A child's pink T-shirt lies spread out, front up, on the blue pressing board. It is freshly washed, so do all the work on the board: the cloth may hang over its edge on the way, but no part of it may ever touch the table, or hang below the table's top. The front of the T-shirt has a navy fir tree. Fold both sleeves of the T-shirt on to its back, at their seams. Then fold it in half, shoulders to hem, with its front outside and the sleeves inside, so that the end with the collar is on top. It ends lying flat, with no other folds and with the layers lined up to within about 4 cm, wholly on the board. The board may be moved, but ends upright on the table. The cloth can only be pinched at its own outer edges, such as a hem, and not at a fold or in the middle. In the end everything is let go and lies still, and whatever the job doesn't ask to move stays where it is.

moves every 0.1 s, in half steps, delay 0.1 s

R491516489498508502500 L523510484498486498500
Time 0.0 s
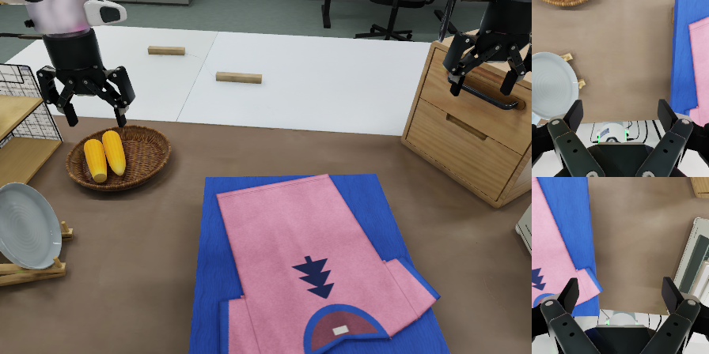C542 R595583396501600497600499505088e601537281 L428599390505600491599495492087e413537277

R480532476494518503500 L547522468496472496500
R478536474494520503500 L553524463496470496500
R469542467494524505492 L566526454496464496492
R465544461496528504492 L574526447498460496492
R469536463498524504493 L564520450498464496492
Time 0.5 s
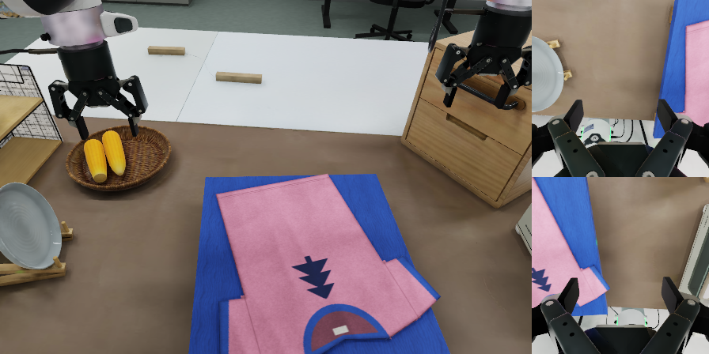C542 R592589393499600492600500494080e600536280 L436604386508599488599494509079e413536276

R468538457498526504500 L568522446498462496500
R468542455496528504500 L569524444497458494500
R472536458498526504500 L562522450500462496500
R470540458496528504492 L566524448500460496492
R466544457496530504492 L569526444500458496492
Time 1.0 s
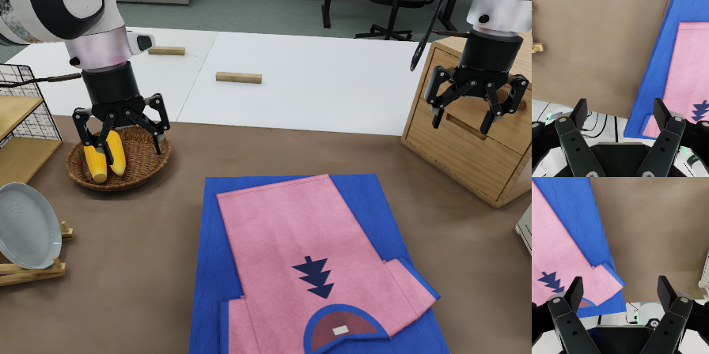C542 R587597387496599489598502480080e599535276 L448609378512598487595493532079e414536270

R470538460498526502492 L562522450500462496492
R468540459498526502500 L564524446498460496500
R466542455496528504500 L568526446497458494500
R470536460498526504500 L560522453499462494500
R470540458498528504492 L564524450500460496492
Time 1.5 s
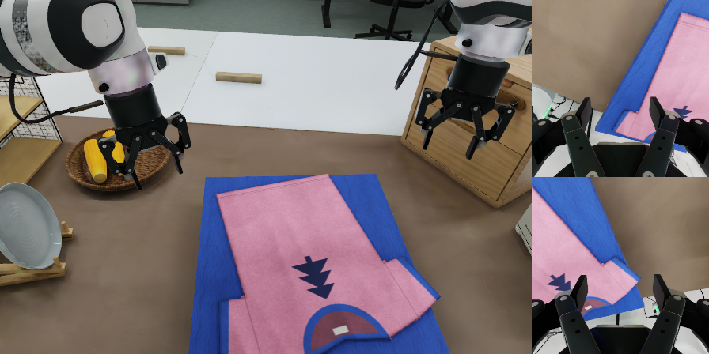C542 R582605381492599485594503466072e598535272 L460615370518598487584492554071e415537264

R468542457496530504492 L568524446498458496492
R470536460498526504493 L560520451500462496492
R468538459498528502500 L564522448500460496500
R466542457496530502500 L566524446500458496500
R470536460498526502500 L556520453500462496500
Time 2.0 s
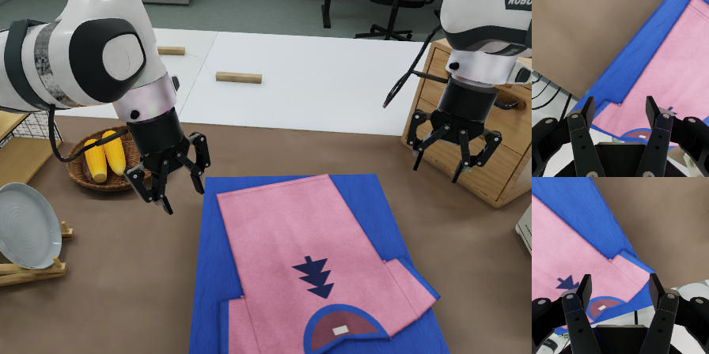C542 R577613375488598483588503452064e597534269 L471620363522597488569493572063e417537259

R468540459496528504492 L560522451498460496492
R468542459496530504492 L566524448498456496492
R471534462498526504492 L556520455500462496493
R470538460498528502500 L562524450500460496500
R466540459496530504500 L564524448500458496500
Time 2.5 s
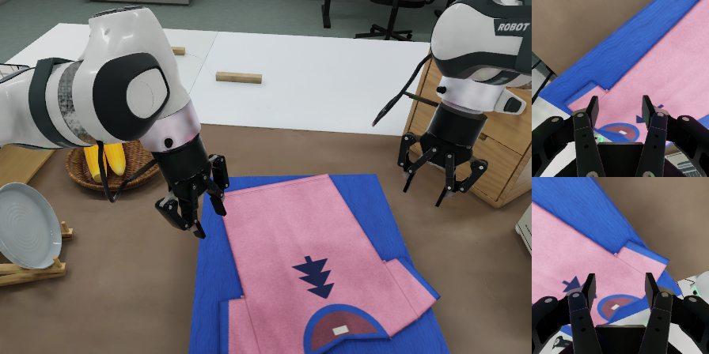C542 R572621370483597481580502440056e597534265 L483625355526596490551495586055e418538253

R471534462498526502500 L554520455500462496500
R470538460496528502492 L558522453498460496492
R468542459496530504492 L562524450498456496492
R471534462498526504493 L553520457500462496492
R468542459498528502500 L554528455500460496500
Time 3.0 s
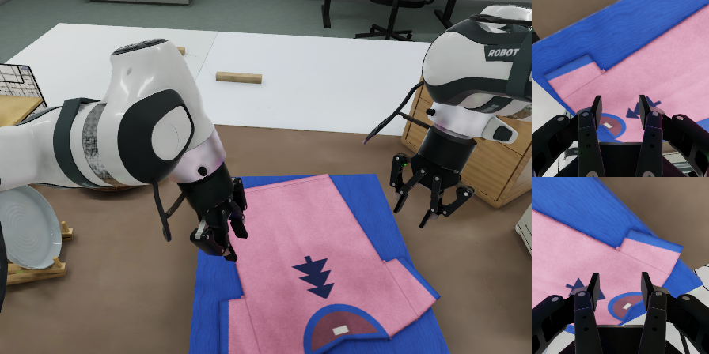C542 R567629364478595480570501429048e596533262 L494631347530595494528497596047e419540249

R468544459498530502500 L555532457500458496500
R471540462498526502500 L547530462500462496500
R473540464498522502500 L539534467500468498500
R477536468498520502500 L528532474500474498500
R477534472500518502500 L522530478500478498500
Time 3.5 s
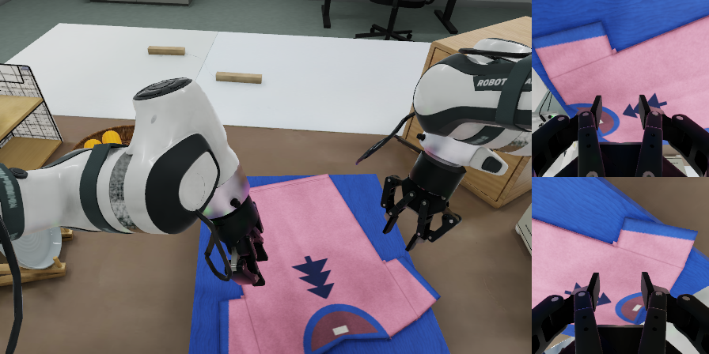C542 R563637358474594480561500420048e595533260 L503637341533595498508500600047e420541246

R480528474500516500500 L521526482502480498500
R482522477500514500500 L519522484502484498500
R484516481502512500500 L519518486502486498500
R486512483502512502500 L517516488502488498500
R487512485502510502500 L517516488500490498500
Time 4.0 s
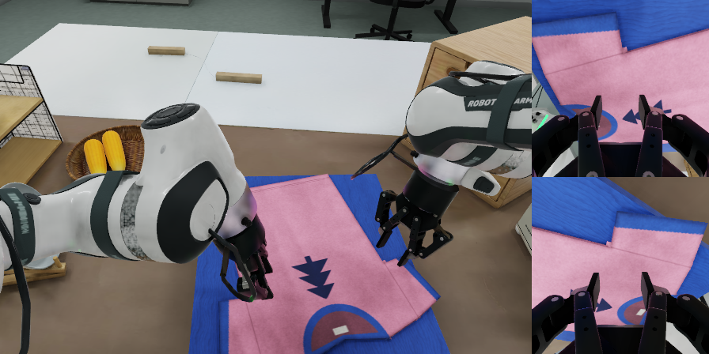C542 R561643355472594480556499417048e594533259 L505642339533594500500500600047e421541245

R487512485502510500500 L519516488500490498500
R487512485502510500500 L519516488500490496500
R487506487502508500500 L517512490500492498500
R489500491502508500500 L513508493500494498500
R491496493502506500500 L512502495
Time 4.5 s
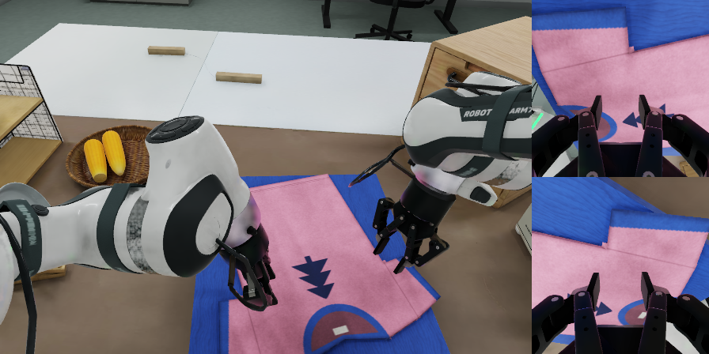C542 R560645354471594480554499416048e594533259 L507645338533594501496501600047e421541245

R494494495502506500500 L510500495
R494494495502506500500 L510500495
R494496495502506500500 L510500495
R494496495 L510500495
R495498494 L506500495
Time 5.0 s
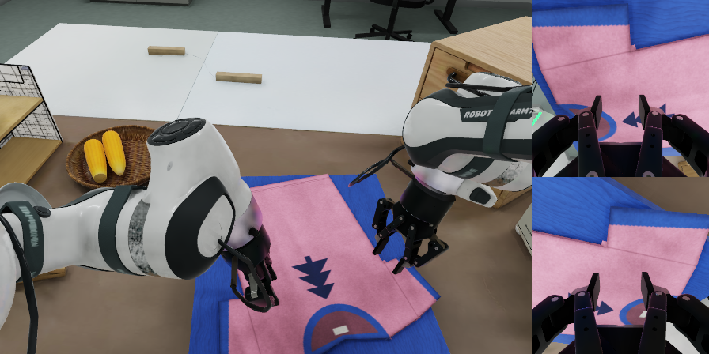C542 R559645353471594481552499415048e594533258 L508645338534594501494500600047e421541246

R498498496
hold
hold
hold
hold
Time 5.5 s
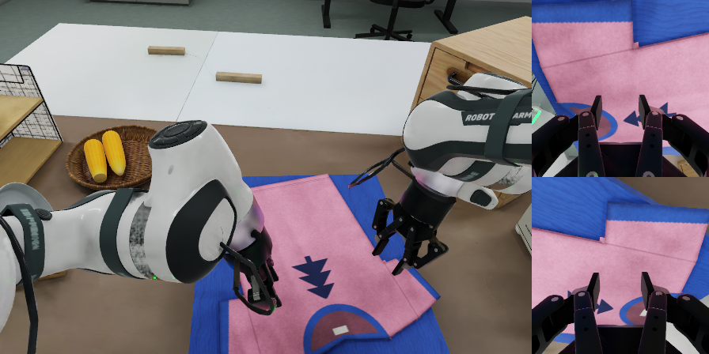C542 R559645353471594482552500414048e594534255 L508645337534594502494500600047e421541245

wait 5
R506506473502500498500 L506504471500500502500
R509510445504500496500 L511506443501500506500
R511510437503498494500 L511508437501500508500
R515508418507498491500 L510506425503500510500
R518504410509498491500 L505504419503500512500
R519502418511500491500 L502504428503498510500
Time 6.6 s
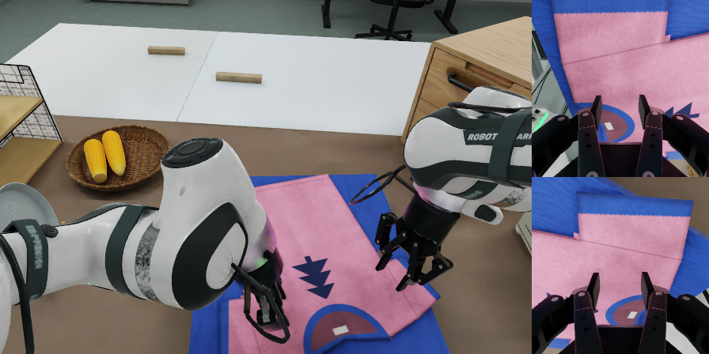C542 R560647343474595481552498415048e593534248 L512647327531595501495501600047e420542241

R519506420511500491500 L500506430501498510500
R518508428511500491500 L496508436501498510500
R516510434509500491500 L495510442499500510500
R513510445509500493500 L496508450499500510500
R511506461508500495500 L493504464499500508500
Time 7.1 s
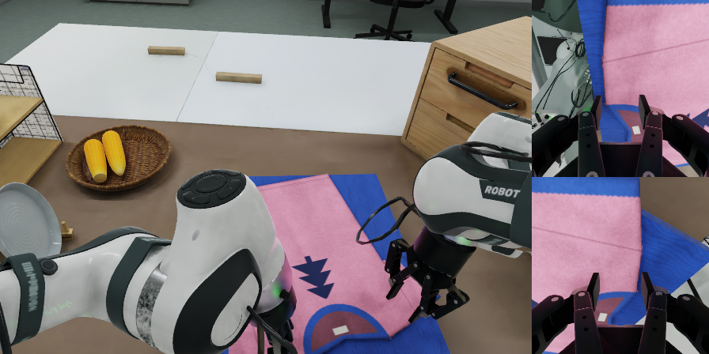C542 R562649331478596485552499415048e592537233 L514649315526596501495500600047e418544235

R506510475506500495500 L492510479499498508500
R503514486506502495500 L493514487501498508500
R499518490504500496500 L493518491501500508500
R497520492504500496500 L494520495501500508500
R497520492 L494520501501500506500
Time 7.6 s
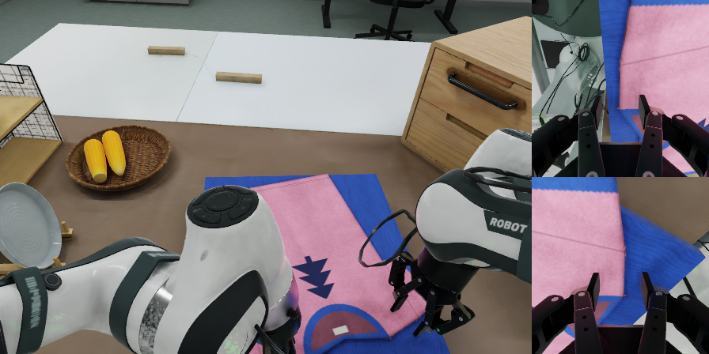C542 R563652328480597487552500415048e592539227 L514651312524597501495500600047e418545234

R497520492504500496500 L496522504501498506500
R497518492 L499522506501498506500
R497516494502500496460 L499518506501498506460
R497516492502500498460 L499512508500500504460
R497516492500500498460 L499510506498500504460
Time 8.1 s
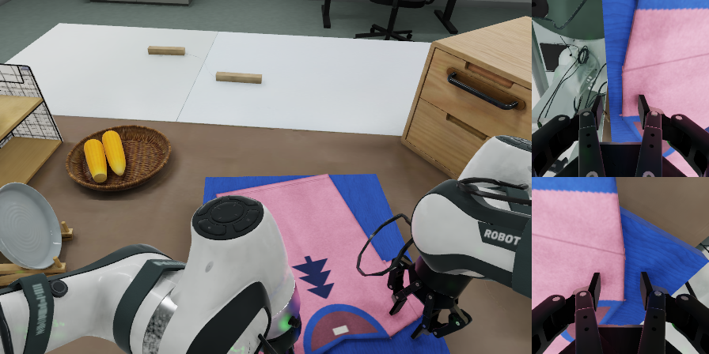C542 R562652329480598491551503414028e591540227 L514653313523597503493498600030e419545234

R504518480496498496473 L497514494497502506470
R504520482496498496485 L495516490495502506485
R505518484496498496488 L494516495495502506488
R505518484496498496488 L494514495495502506488
R505518484496498496488 L494514495497502506488
R505518484 L494514495497502506490
R505518484 L494514495497502506490
R505518484 L494514495497502506490
R505518484 L494514495497502506490
R505518484 L494514495496502504490
R505518484 L494514495496502504490
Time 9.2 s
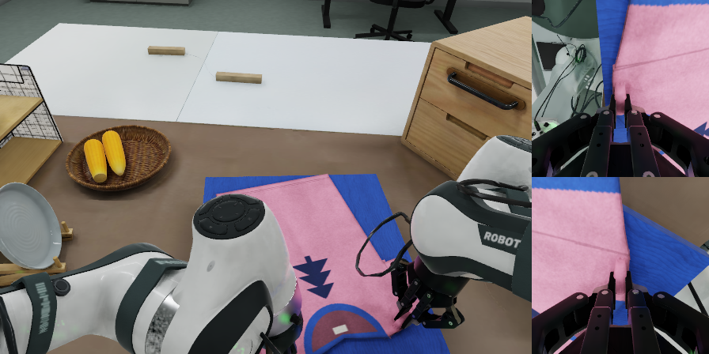C542 R562653329481598491552502414012e591540225 L514653313523597503494498600012e419545233

R505518484 L494514495496502504490
R505518484 L494514495496502504490
R505518484 L494514495496502504490
R505518484 L494514495496502504490
R505518484 L494514495496502504490
R505518484 L494514495496502504490
R505518484 L494514495496502504490
R505518484 L494514495496502504490
R505518484 L494514495496502504490
R505518484 L494514495496502504490
R505518484 L494514495496502504490
R500480478492502503490 L489478493496502498490
R498442472489506509490 L485440491495504492490
R493406466485512515490 L483404489497502484490
R488374473488516521490 L485374491502502478490
R486360481492518519490 L485360491504502478490
R486358483495518514490 L485356489506502481490
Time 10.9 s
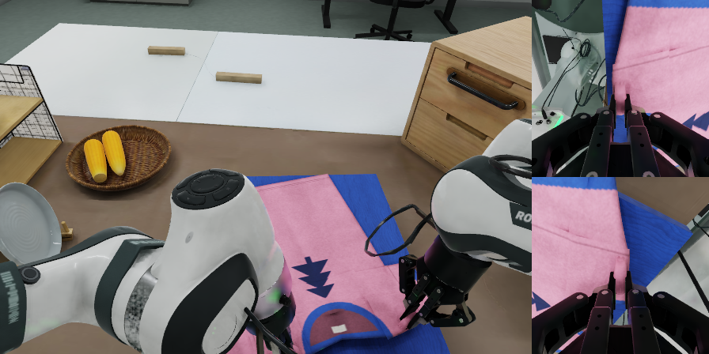C542 R561641324473595485545499411012e592542221 L512641313529596501492502600012e414548230

R487362491497520510490 L484356495505502484490
R488364495497520508490 L482358502505502488490
R487364507497520506490 L479360514505502492490
R487362515497520506490 L476360526503502494490
R486356525496518504490 L475354538
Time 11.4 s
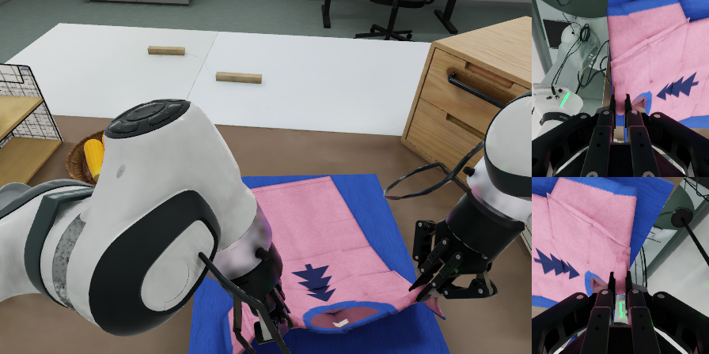C542 R558618324467594489534501406012e593546214 L510619314536593503492501600012e408552222

R487350531496518504490 L474348546
R487344533496516502490 L476344550
R487342535494516501490 L478340548
R489342531494514501490 L482340544
R492340529494514499490 L481338540498502504490
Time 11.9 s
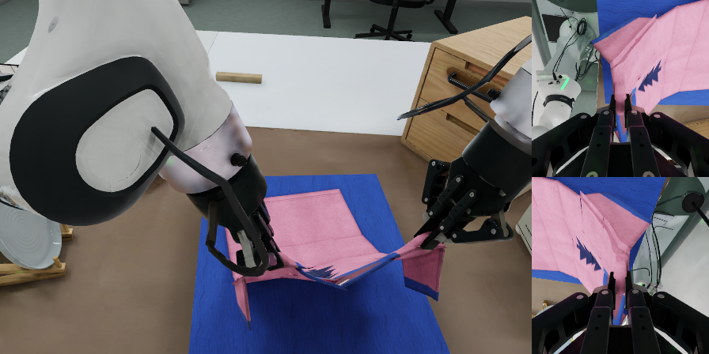C542 R554593329464593494523503403012e591545216 L506593321538593504491499600012e409551224

R496340524494514499490 L483338538
R498340520494514497490 L483336536
R504334520494512497490 L487330531
R510330521494510497490 L488324527498498502490
R516324523494508497490 L492318525498496502490
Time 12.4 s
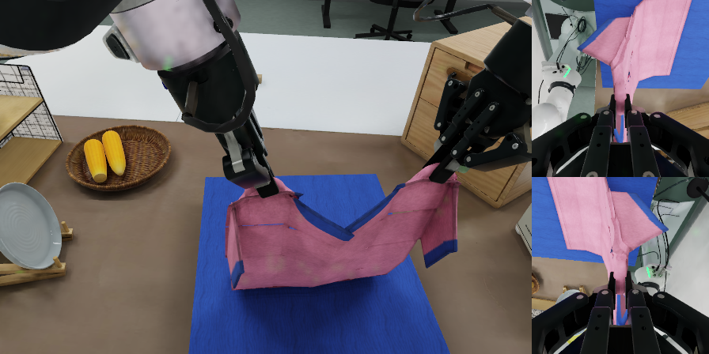C542 R550566331463593497515503401012e591541224 L503567326537593504491499600012e413546233

R518322525494508497490 L492314525498494502490
R521320528494506497490 L490312527498496502490
R522368526494504495490 L490362525
R523368528494502495490 L490362529
R521438534494502495490 L491432533
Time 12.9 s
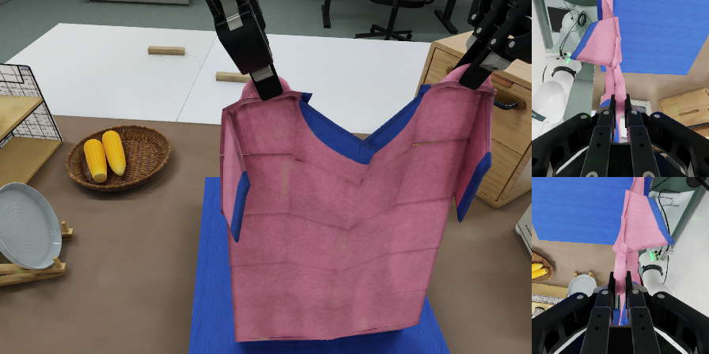C542 R549539333462593497512502401012e593536237 L503540328537593505489499599012e416541245

R519494538495500494490 L491486537
R518546541495500494490 L489538539
R517554531497500494490 L489548531
R514562541 L487556541
R514566549504502496490 L484558552508500501490
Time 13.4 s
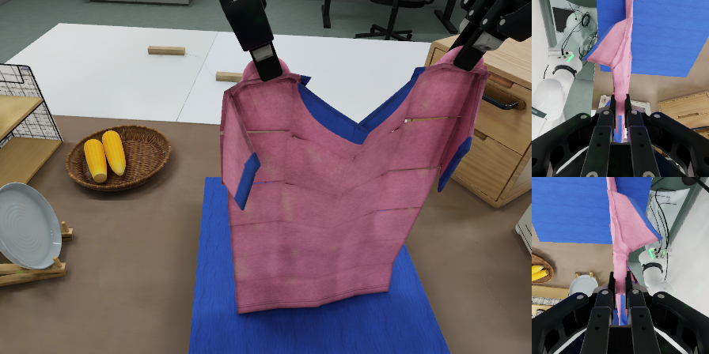C542 R549543340462592494511498401012e594534244 L503544334536593501488504599012e417539251

R513572559504502496490 L481564560508498501490
R516562551504500496490 L478552552508498501490
R515558559504500496490 L477548560510500501490
R516552569506500495490 L478546568510500501490
R515554579506500495490 L477546578510500501490
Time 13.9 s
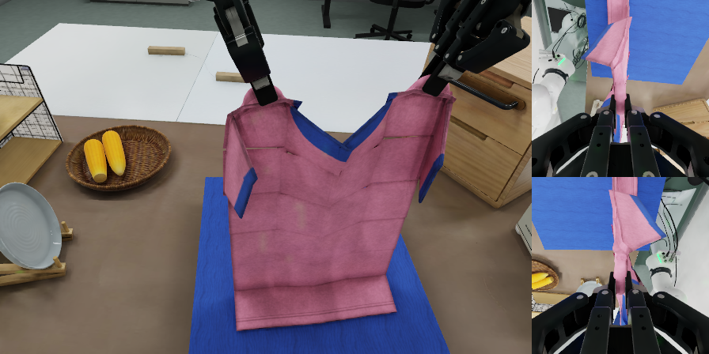C542 R548554349462593495508498400012e593534246 L502555344536593502485504599012e417539252

R516544567504498496490 L480536568508502501490
R514542571503504494490 L482536574506496503490
R515540579503510492490 L483534580506490505490
R514542587503516490490 L481536588507484507490
R512532569503516490490 L486526571506486505490
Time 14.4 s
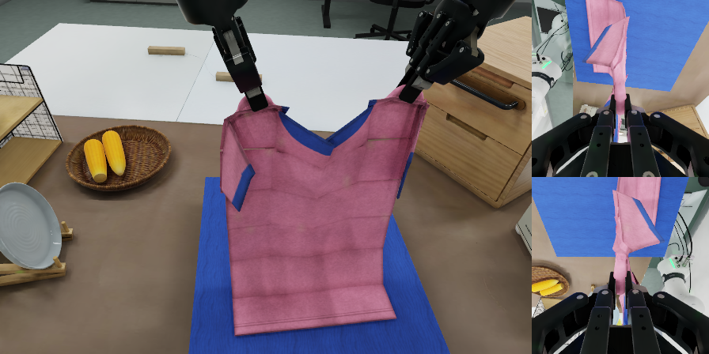C542 R547564362464593497505499400012e593534253 L500564357533594504481502598012e419538256

R510528573501518490490 L486524573505484506490
R511526581501522488490 L485522580505480508490
R510526591501524488490 L484524590503478508490
R507524602501526488490 L484522598501476510490
R507524606499526488490 L487520604501476510490
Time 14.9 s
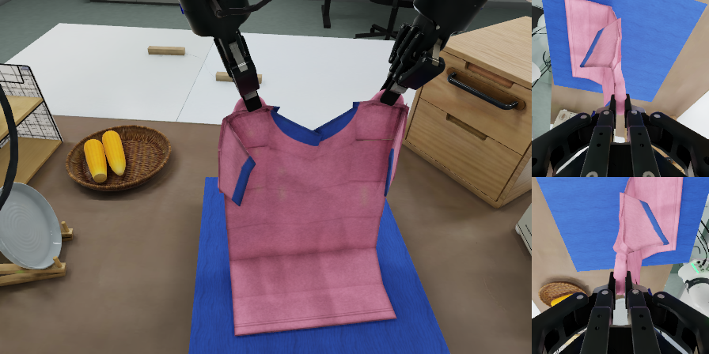C542 R546572375469595502492499400012e594534262 L497573370528596508469502595012e420537264

R507520606499524488490 L489514603501476508490
R507522606499518490490 L491514603501482506490
R505524608499512494490 L491518603500490504490
R505524604500506496490 L490518599502494502490
R505532600 L490526597
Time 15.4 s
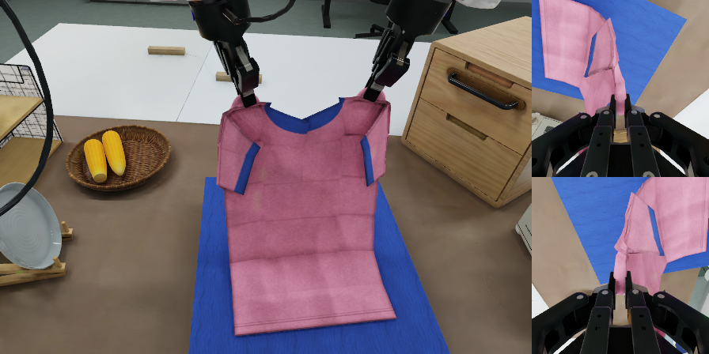C542 R545579391475597504482499402012e595536276 L495580386523597509460501592012e421537277

R502540598500504496490 L490534593502496502490
R502548596501504494490 L490538591
R503532576502504496490 L492524571
R502538568502504496490 L494530565502498504490
R506546566501504494490 L493538561
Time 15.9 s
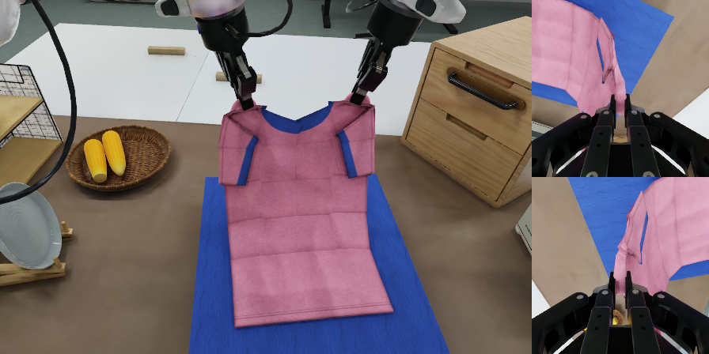C542 R543590404476597503481498402012e597540289 L494590399522597508459502591012e421539289

R508554566501504494490 L491546563503496506490
R509544555501504494490 L493536553
R511540553502504496490 L494534549
R512532549502504496490 L496528545
R514528547504504496490 L496522543
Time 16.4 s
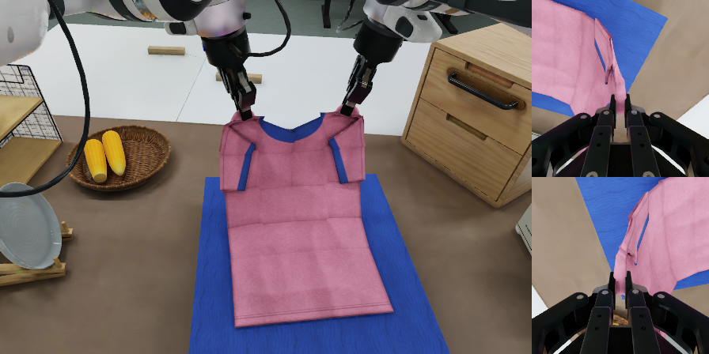C542 R542600411477597503480498402012e597544297 L493601406520598507458502591012e421541296

R516524543503502494490 L493518539
R515518539503502494490 L493514535
R517512535502502496490 L493508531504498504490
R517508535502504496490 L492504527
R519508534504504496490 L492502527
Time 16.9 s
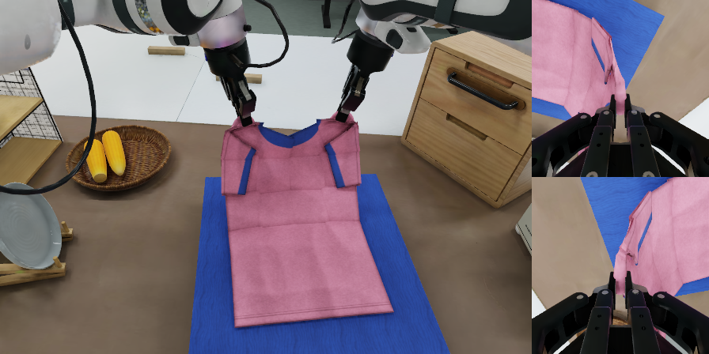C542 R541606414478598502480498402012e597546300 L493606409519598507457502590012e421542300

R519508534504504496490 L494500527
R519508533503504494490 L496502526
R519504529503502494490 L496498524
R518500525504502496490 L496494522
R520496522 L496490518
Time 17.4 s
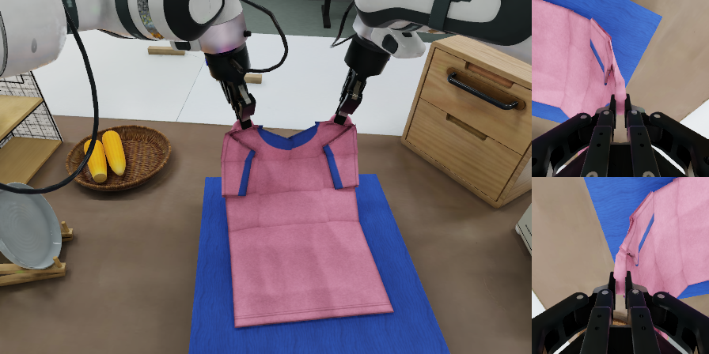C542 R540608416479598503480498402012e597547302 L493609411519598507457502590012e421543302

R522492522 L496486518
R522492520 L495486516
R522492520 L495486516
R517494517 L495488514
R511496511 L497492510
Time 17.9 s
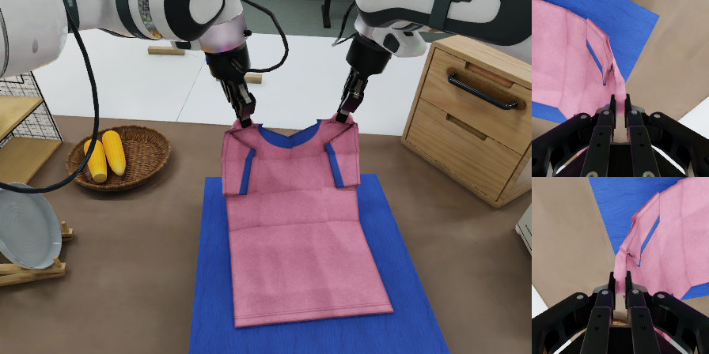C542 R543607418479598504479500402012e597548303 L492608412518598508457500590012e421543302

R504500504 L497496508
L498500504
hold
R502500496
R502498496
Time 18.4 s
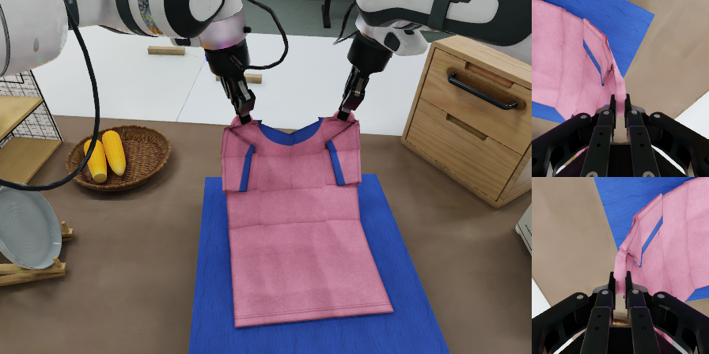C542 R543608419480598505479500402012e597548304 L492607414518598509457500590012e421543302

R502498496
hold
hold
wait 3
R502488472502490502490 L499486470502510500490
R501474446504480504490 L499474444504520498490
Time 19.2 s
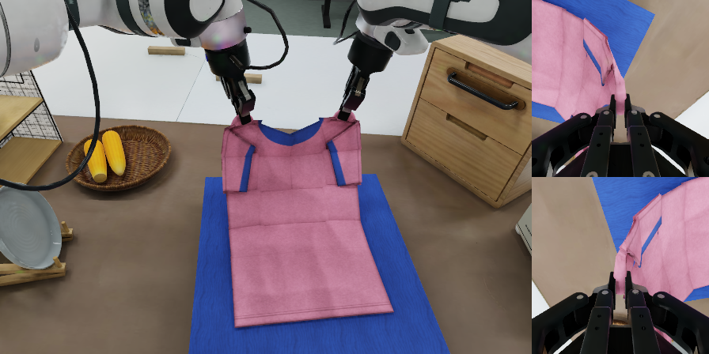C542 R543607419480598504479500402012e597547302 L492607414518598509457500590012e421543301

R501464424506470505490 L499462420508528497490
R504456401509466507490 L495456398508532497490
R511456391509462507490 L490456386510534497490
R514460388508464505490 L484462385510534497490
R518468386506470503490 L482470385508528499490
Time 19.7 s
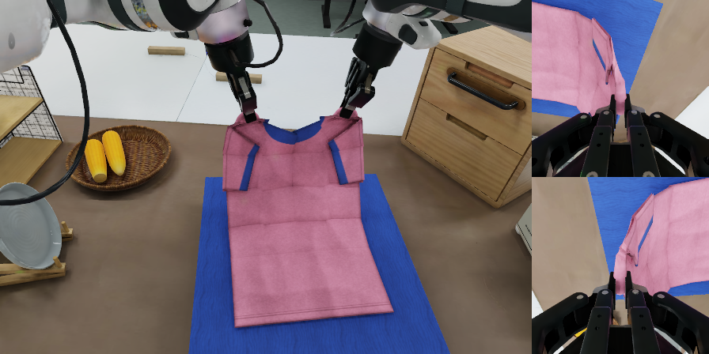C542 R542599407476597504497503400012e597542292 L496598401523597510473496596012e421540290

R518476384504476504490 L480476385504522500490
R518480386502482504490 L480482389502518500490
R522496384502486502490 L484496389500514500490
R524510382500488500490 L488510387500512498490
R526520387500490500490 L493520390498510498490
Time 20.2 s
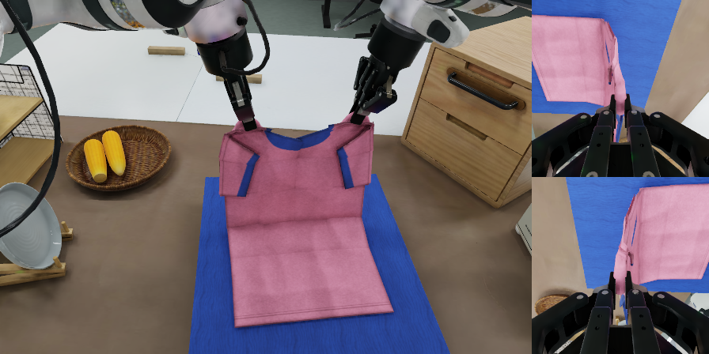C542 R543593390474597502508504400012e595536275 L496593384524597509483495598012e421537273

R527540393500490500490 L493540394498510498490
R525558399500492502490 L491558400498508500490
R526570405500494502490 L490568409500508500490
R525578414502494502490 L491578416500508498490
R521582420504494502490 L493582422502508498490
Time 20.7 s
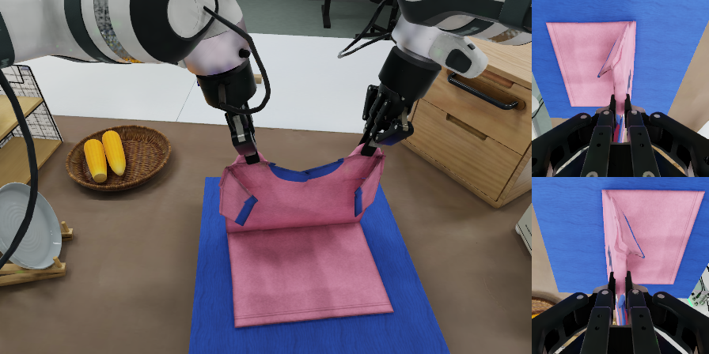C542 R545600373475597497513500401012e592534260 L498600367524597505488498599012e420537261

R520582424506494501490 L494584426504506498490
R518584424506494501490 L494586428504506498490
R518586424506494501490 L494586428504506498490
R518584426506494501490 L494584430504508498490
R518586428508492501490 L492586432504508500490
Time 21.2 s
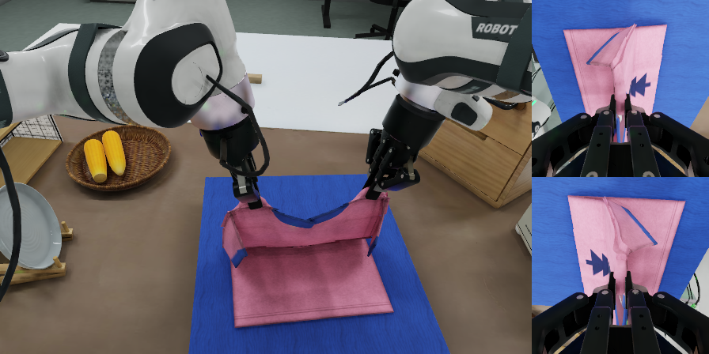C542 R547613360476597494517498401012e591534249 L500613354524597502492500600012e419539252

R520586430508490499490 L492588432504510502490
R520586432508488499490 L493588436504510502490
R520588434508486497490 L493590436504514502490
R519590436508484497490 L493592438504516504490
R519590438508484497490 L491592443504516504490
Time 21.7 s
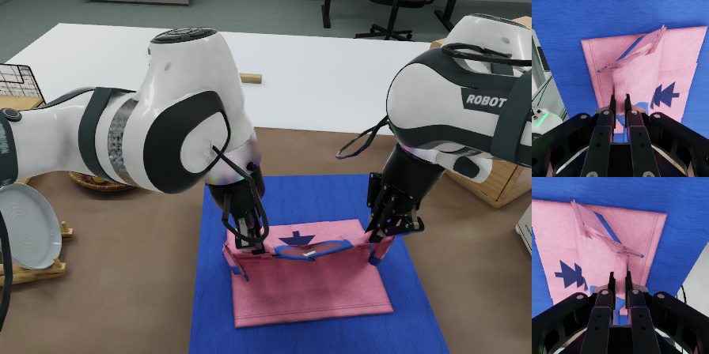C542 R548627349479597492524497403012e590536241 L501627342522598499499502600012e418540247

R517590442508484499490 L489590447504516500490
R518586448506486501490 L488584455506514497490
R518576456506488503490 L487576463506512495490
R517566464506490503490 L485566471506510495490
R514550477506492503490 L484552479506508495490
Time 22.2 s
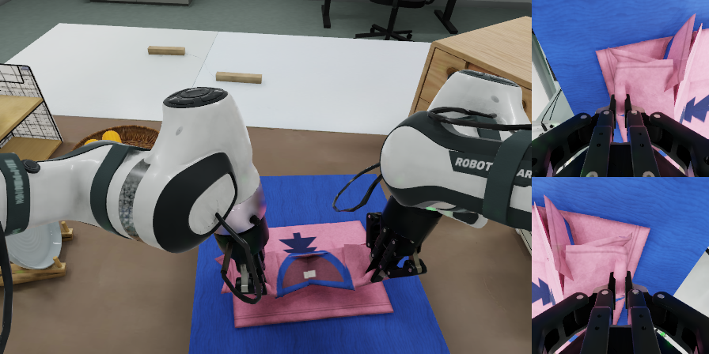C542 R550640340480597490533497405012e590536237 L502640333521598496508502600012e417540246

R512544481508494501490 L485544485506506497490
R513538483508496501490 L485540487506504499490
R511538485508496501490 L487536489
R513536485508498499490 L487536489
R513534487508498499490 L487536491
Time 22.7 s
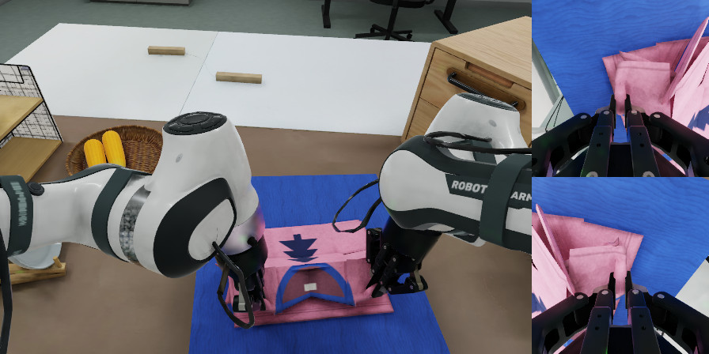C542 R550645337480597489535497406012e591537236 L502644331521598496511502599012e417540246

R513532487508498499490 L487536491
R511532487508498499490 L487536491504502500490
R511528489508498501490 L488530495
R509522493508498501490 L490524497
R512518495506498501490 L490522501
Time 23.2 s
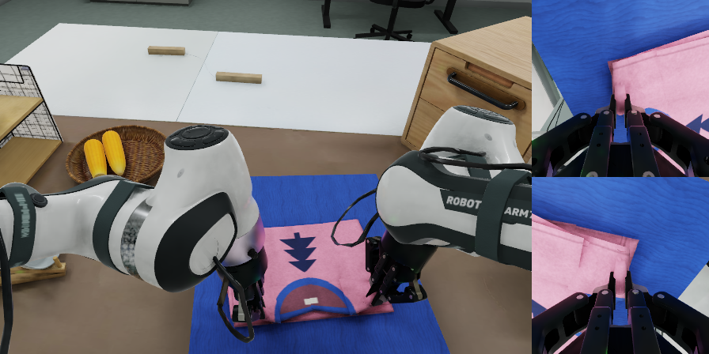C542 R550648336481598489536497407012e590537236 L501647329520598496512501599012e417540245

R512514497506498501490 L490520501
R510514497506500501490 L490520501
R510514497506500501490 L490520501
R510512497 L490518501
R510508497 L490510503
